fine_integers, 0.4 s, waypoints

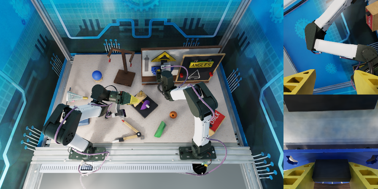R 504 -141 118, 96 4 -29, 4 -100 -1, 40. L 209 28 258, -23 -97 6, 40 -15 -90, 50. Camera -158 -4 961, 50 0 -87, -1 -100 -1
50412,-14060,11788,-25004,-452,-18504,3969,20922,2758,25845,6845,19424,-21683,4950

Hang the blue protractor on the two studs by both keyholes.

50612,-14214,12032,-24963,-298,-18686,2918,20922,2742,25850,6863,19408,-21672,4988
